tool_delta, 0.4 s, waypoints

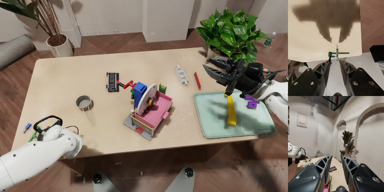R 218 473 420, -88 -10 46, 47 -8 88, 23. L -420 741 272, -67 68 30, -36 5 -93, 23. Camera 816, 0 85 53, 100 0 0

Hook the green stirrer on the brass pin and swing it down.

R500500500500500500501 L500502513495499499501
